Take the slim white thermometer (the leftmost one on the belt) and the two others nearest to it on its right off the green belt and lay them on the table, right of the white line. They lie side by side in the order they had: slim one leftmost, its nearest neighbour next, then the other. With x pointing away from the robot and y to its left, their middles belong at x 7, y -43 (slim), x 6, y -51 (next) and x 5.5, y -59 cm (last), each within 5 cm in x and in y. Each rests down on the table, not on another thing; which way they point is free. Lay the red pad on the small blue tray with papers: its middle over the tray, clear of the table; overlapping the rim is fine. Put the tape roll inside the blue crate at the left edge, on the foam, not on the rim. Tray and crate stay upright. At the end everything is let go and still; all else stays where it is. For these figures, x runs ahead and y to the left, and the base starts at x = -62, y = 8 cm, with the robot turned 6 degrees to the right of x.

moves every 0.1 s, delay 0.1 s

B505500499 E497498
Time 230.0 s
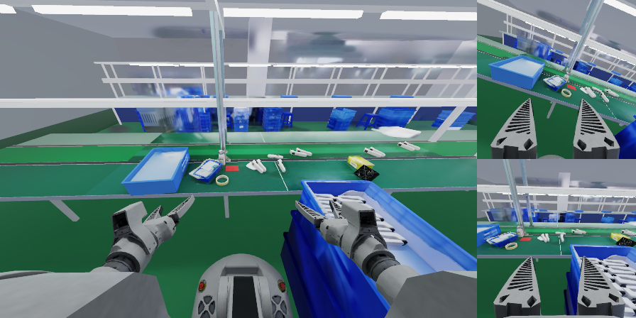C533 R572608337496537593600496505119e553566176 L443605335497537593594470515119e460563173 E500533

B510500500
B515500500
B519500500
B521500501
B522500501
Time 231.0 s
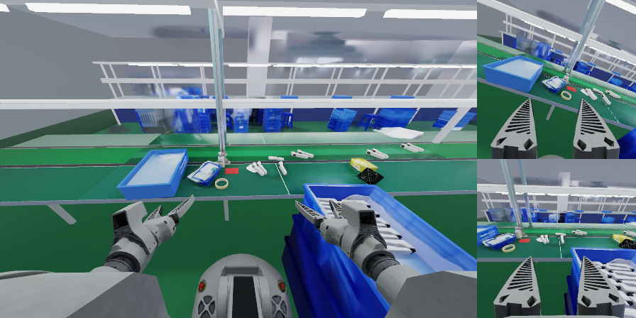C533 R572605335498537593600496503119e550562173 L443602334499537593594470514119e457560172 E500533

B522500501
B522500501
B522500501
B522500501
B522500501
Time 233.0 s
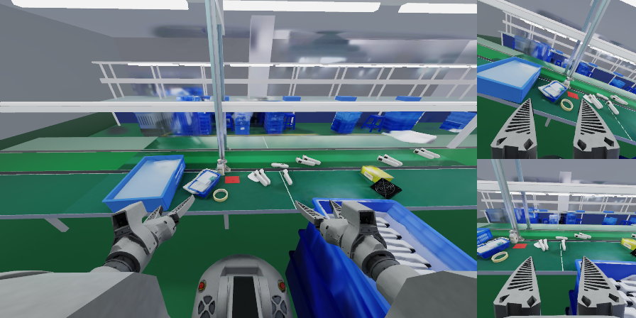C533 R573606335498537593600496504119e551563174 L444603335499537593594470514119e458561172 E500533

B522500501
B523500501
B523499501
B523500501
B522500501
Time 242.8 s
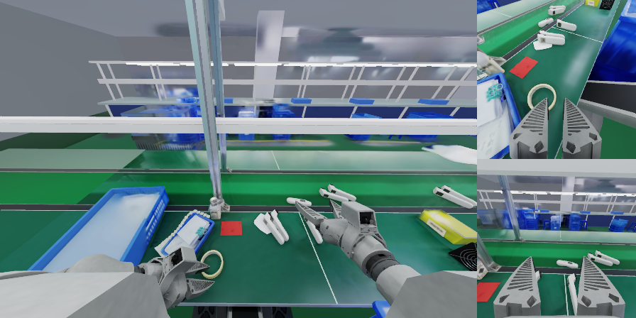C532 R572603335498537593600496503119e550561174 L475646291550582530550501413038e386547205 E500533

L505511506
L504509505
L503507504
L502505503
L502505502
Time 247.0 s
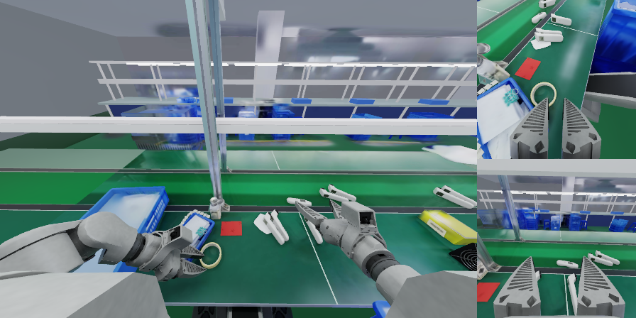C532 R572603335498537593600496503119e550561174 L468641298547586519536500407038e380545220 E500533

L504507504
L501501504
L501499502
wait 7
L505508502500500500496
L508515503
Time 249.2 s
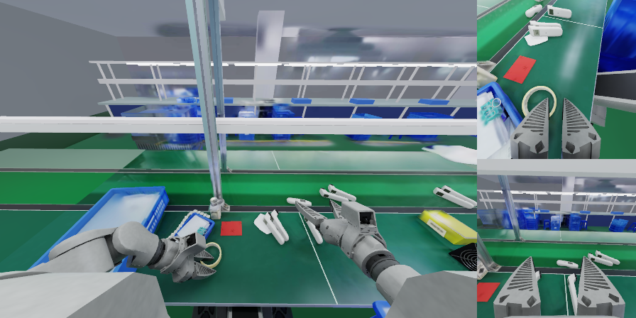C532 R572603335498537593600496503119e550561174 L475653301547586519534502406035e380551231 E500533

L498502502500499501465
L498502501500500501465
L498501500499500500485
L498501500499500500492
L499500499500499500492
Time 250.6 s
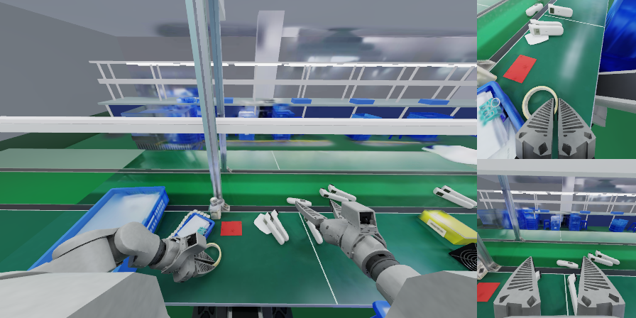C532 R572603335498537593600496503119e550561174 L475652301547586519535502406009e380552231 E500533

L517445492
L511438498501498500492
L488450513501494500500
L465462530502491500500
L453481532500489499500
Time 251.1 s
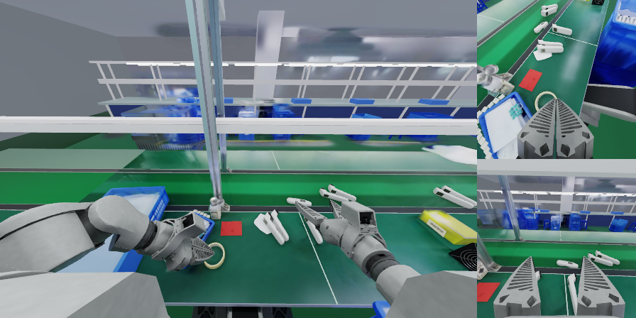C532 R572603335498537593600496503119e550561174 L474627303545586523541503409000e380553231 E500533

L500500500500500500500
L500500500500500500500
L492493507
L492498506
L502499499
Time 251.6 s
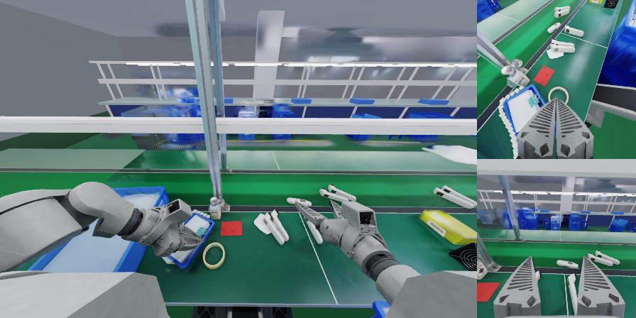C532 R572603335498537593600496503119e550561174 L466624308543586526547503412000e380551226 E500533

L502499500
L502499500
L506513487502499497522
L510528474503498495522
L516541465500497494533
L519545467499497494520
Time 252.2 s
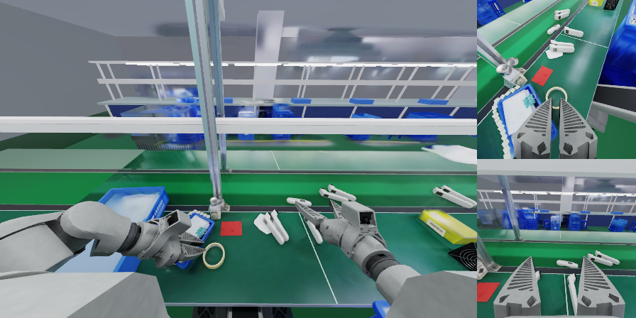C532 R572603335498537593600496503119e550561174 L469631304546584530548505412023e382550216 E500533

L515534483500498496512
L512524494
L505511502
L500502504
L500499502
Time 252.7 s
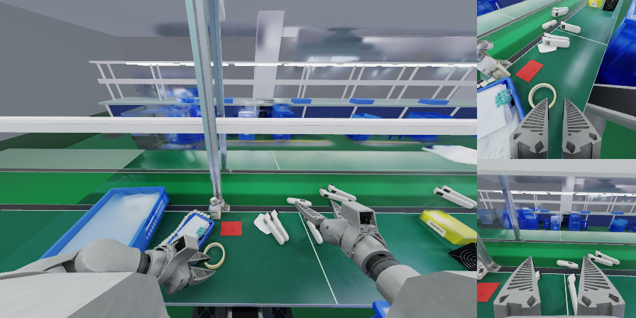C532 R572603335498537593600496503119e550561174 L474644298549582530550501414038e385551210 E500533

hold
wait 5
L505507503
L508513505
L506514507
L504512506
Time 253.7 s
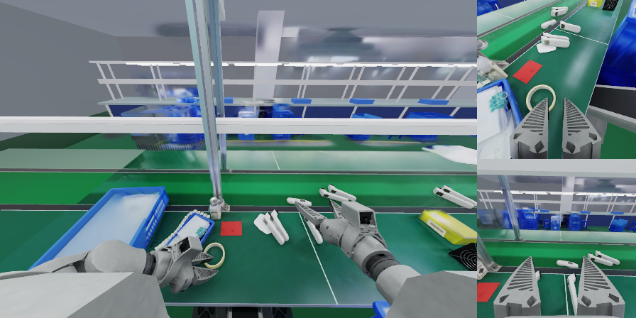C532 R572603335498537593600496503119e550561174 L477647299550581530550502413038e385554212 E500533

L503510505
L502508504
L501506503
L501506502
L501506502
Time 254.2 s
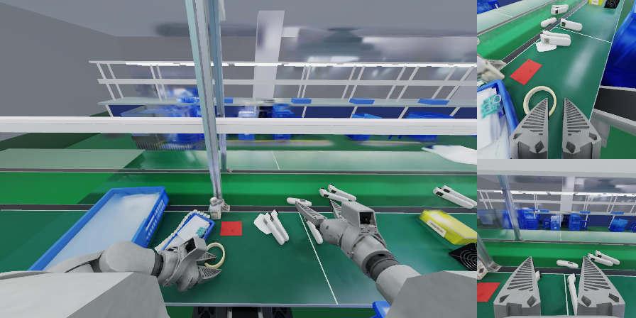C532 R572603335498537593600496503119e550561174 L479651300550581531550502413038e385557216 E500533

L500506502
L500506502
L500504501
L499502501500500501462
L499502500500500501462
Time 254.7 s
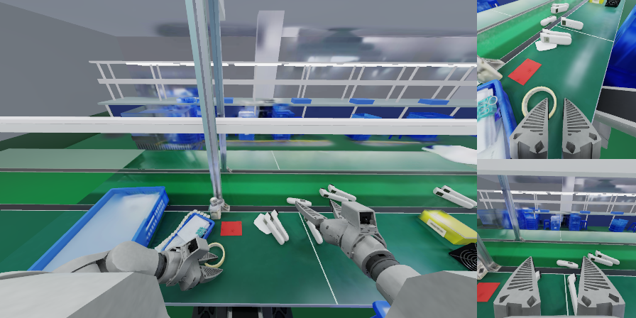C532 R572603335498537593600496503119e550561174 L480653301550581531550502413029e386558217 E500533

L499501500500500500481
L500501499499500500492
L500501499499500500493
L500501499500500500493
hold
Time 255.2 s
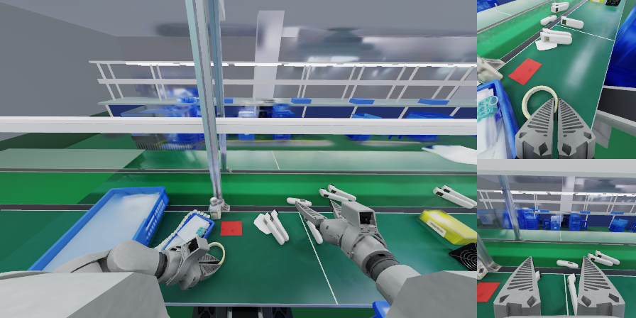C532 R572603335498537593600496503119e550561174 L480653302549582531550503413008e386559218 E500533

hold
hold
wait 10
L500493499
L500485499
L501488497
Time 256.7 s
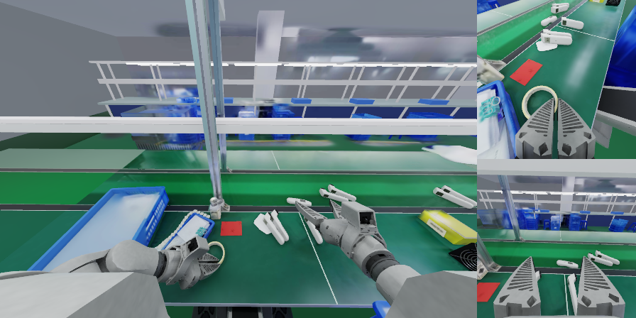C532 R572603335498537593600496503119e550561174 L480651302549581531550503413008e385558218 E500533

L501496496
L500500497
hold
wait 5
L502480498
L504460497
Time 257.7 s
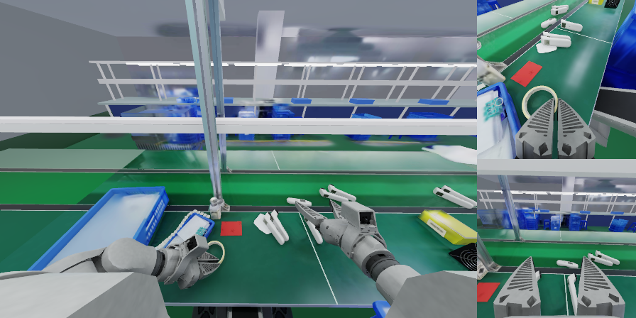C532 R572603335498537593600496503119e550561174 L480648301549581531550503413008e385558217 E500533

L497448502500497500493
L487445509500495500493
L470459521501492500493
L457474531501490500493
L451488534500489499493
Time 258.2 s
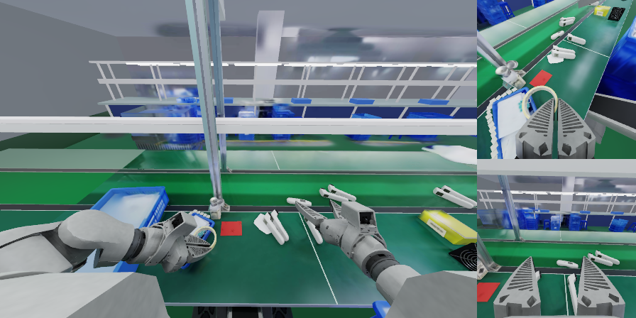C532 R572603335498537593600496503119e550561174 L471626306546582535557503418008e386557215 E500533

L449493536500489499493e497492498
L449495536501489500493e495490501
L447495537501490501493
L447494536501490500493
L447493537501489500493
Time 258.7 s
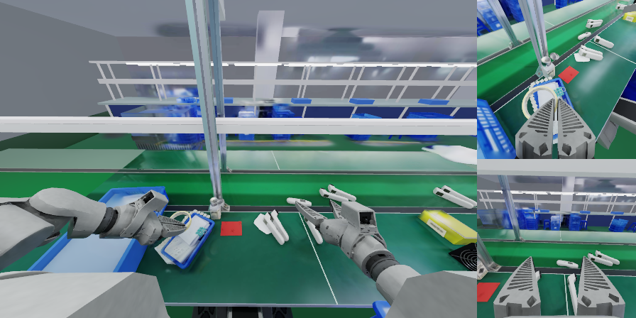C532 R572603335498537593600496503119e550561174 L445623323539582542572502431008e385554214 E500533

L446494533501489500493
L443495529501489500493
L440496521501489500493
L437496516501488501493e497488496
L437499509500488501493e497487494
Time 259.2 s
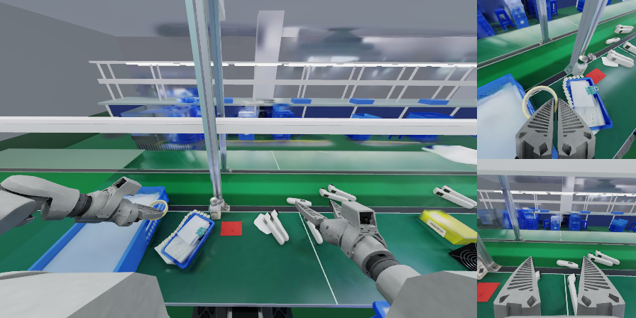C532 R572603335498537593600496503119e550561174 L416620337530581550585502447008e383553216 E500533

L437502505500489501493
L441507503500490500493
L443511503500490500493
L459521503500493501493
L474528503501496501493
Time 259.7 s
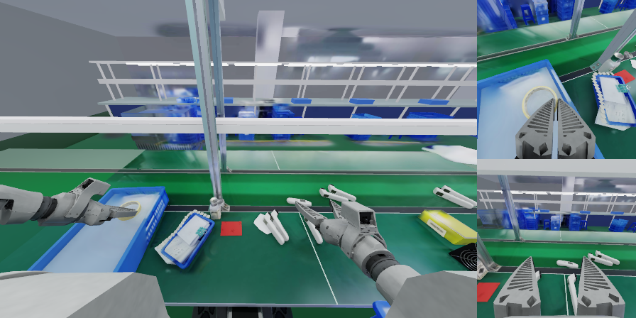C532 R572603335498537593600496503119e550561174 L387624339520582554593502463008e383550215 E500533

L489525503
L494518503
L498508503
L498501502
L498500502
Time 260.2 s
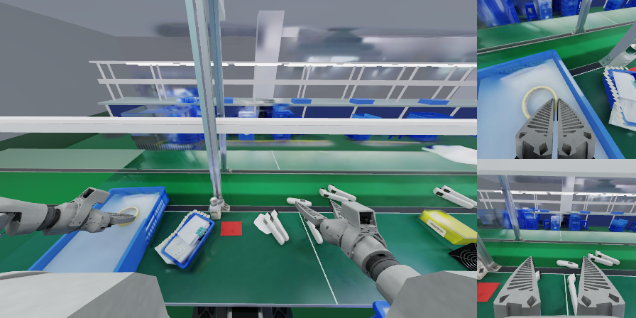C532 R572603335498537593600496503119e550561174 L383633339519582555594502466008e384552215 E500533

L498500502
L498499502
L498500502
L499500502
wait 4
R504507508496493495494 L500499500500500500527
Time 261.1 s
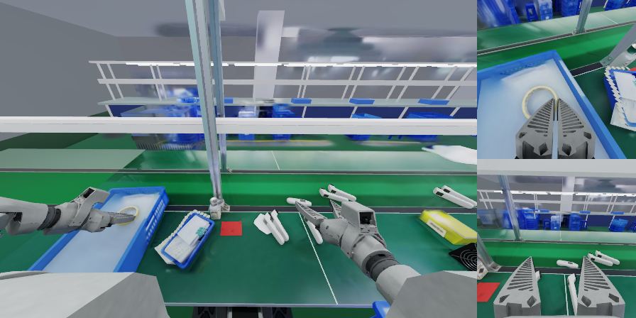C532 R572603335498537593600496503119e552562175 L383633340518581555594502466008e384552215 E500533

R508514516492486490494 L500499500500500500527
R508515524491482488489 L499483498500500500521
R508515528491481487492 L499466497
R510516529491480486488 L501459494
R511516529490480486493 L502459492
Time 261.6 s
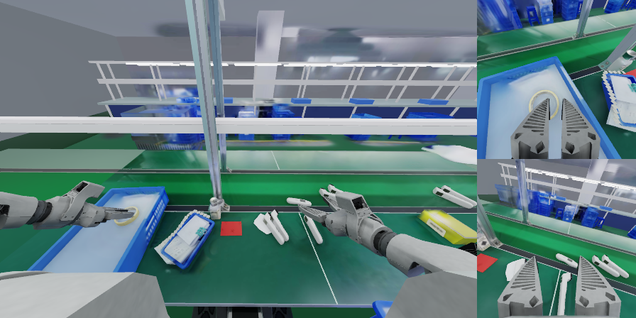C532 R577612343483553583593481531101e575580192 L382624340517581556594503466032e383550214 E500533

R512517528490480485488 L502468493
R513516528490480485492 L503477495
R514517527490480485488 L503489496
R515517527490480485493 L502497497
R513518527490479485488 L502500497e498492498
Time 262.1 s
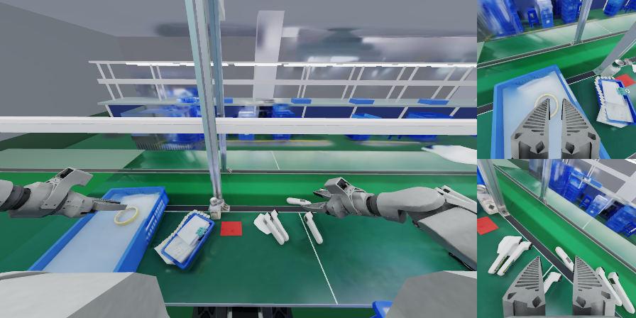C532 R583623356473573563570470565081e609579222 L381611339517581556594503466032e382545214 E500533

R514516528490479485492 L502500497e498491498
R515516529490480485488 L500501497
R517514532491480484493
R518513536493482485490
R518510543496484487494
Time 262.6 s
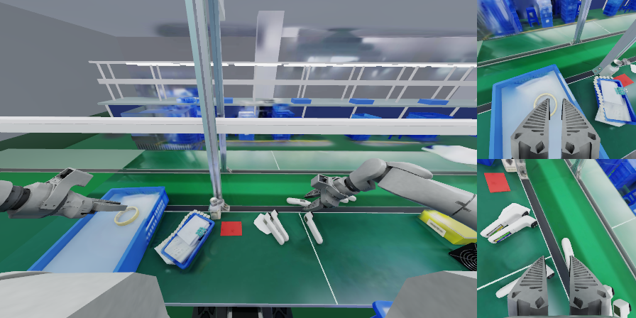C532 R587639364474590534535476591060e625562251 L382611338518581555594503465032e381543214 E500533

R512506542499489491500e484515544
R501502536502494496500e484518530
R494500519 Le498493499
R496501505 Le498493500
hold
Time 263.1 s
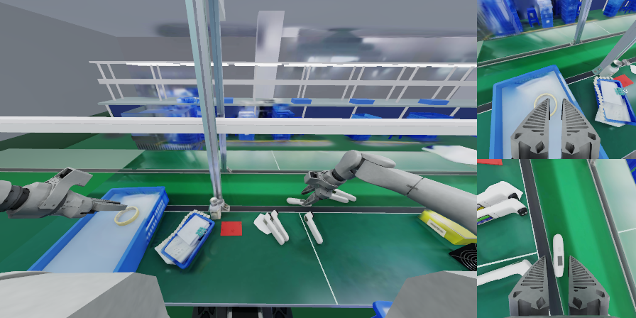C532 R590644376480594529521475595055e622565266 L382611338518581555594502466032e381542213 E500533

hold
hold
R500511504500499500494
R500518508500499500494
R498517509500500500494
R498512509
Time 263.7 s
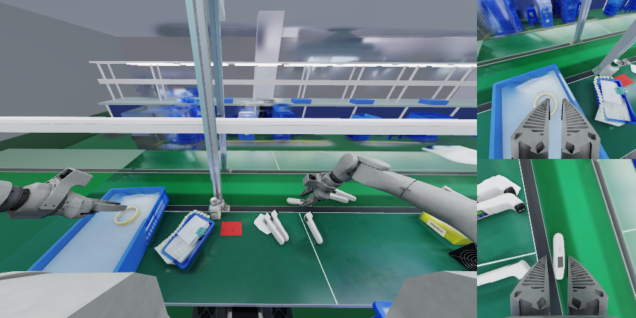C532 R591649377480594528520476595048e620567267 L382611338518581555594502466032e381541213 E500533

R498506506
R499503508501500500493
R499504509500500500494e499498508
R498503509e499497508
R499497510
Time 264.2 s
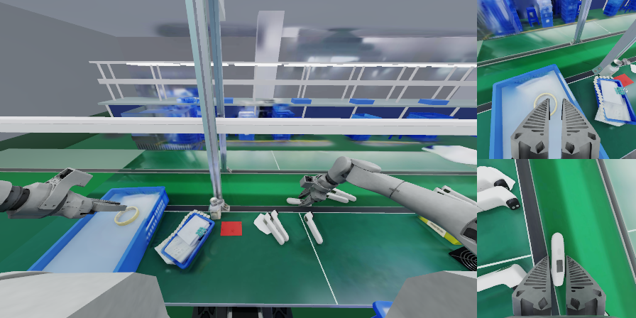C532 R590653380480594527520477595039e618569270 L382611338518581555594502466032e381541213 E500533

R498500505
R498504501
R499506500
R499507500
R499506499
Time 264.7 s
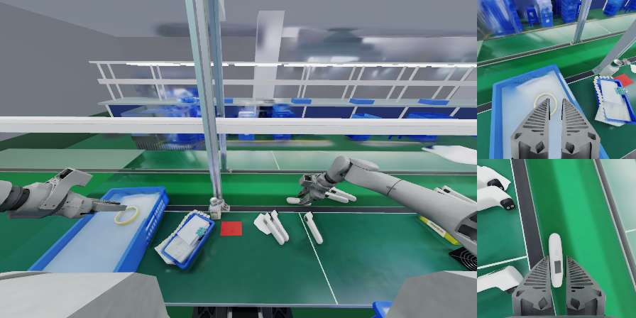C532 R590654382480594528520476595039e617569272 L382611338518581555594502466032e381541213 E500533

R499503499500499500494e503497499
R500502499500499500494e503496499
R501498502501500500488
R500499500500501500488
R499500499500501501494
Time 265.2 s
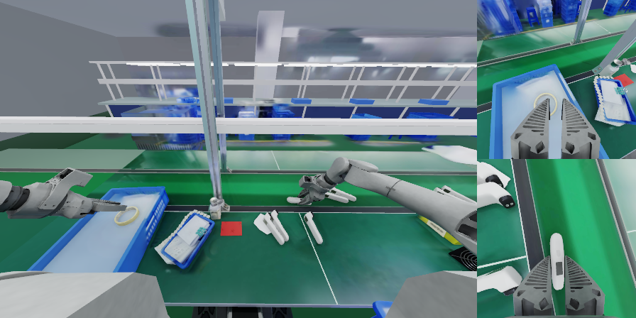C532 R590655382480594528519475595033e617568272 L382611338518581555594502466032e381541213 E500533

R499500499500500501494
R500500500500500500494
R501499501500500500504
hold
hold
